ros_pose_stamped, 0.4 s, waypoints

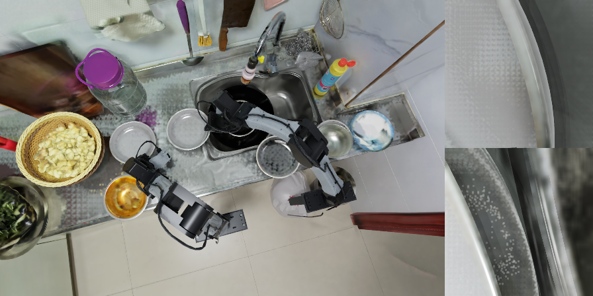R 394 181 50, 9 64 -77, -19 -74 -64, 10. L 338 472 36, 66 26 -71, -66 -26 -71, 3. Camera 56 207 1085, 23 -6 -97, -25 -97 0
right_pose: {position: {x: 0.3943, y: 0.1808, z: 0.0503}, orientation: {x: -0.934, y: 0.106, z: -0.008, w: 0.342}}
right_gripper: {position: 0.0103}
left_pose: {position: {x: 0.3384, y: 0.4719, z: 0.0362}, orientation: {x: -0.763, y: 0.521, z: -0.213, w: 0.317}}
left_gripper: {position: 0.0027}

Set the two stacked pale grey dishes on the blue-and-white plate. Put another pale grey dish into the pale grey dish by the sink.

right_pose: {position: {x: 0.3776, y: 0.1205, z: 0.0880}, orientation: {x: -0.924, y: 0.109, z: -0.033, w: 0.366}}
right_gripper: {position: 0.0000}
left_pose: {position: {x: 0.3332, y: 0.4684, z: 0.0304}, orientation: {x: -0.767, y: 0.523, z: -0.210, w: 0.308}}
left_gripper: {position: 0.0004}
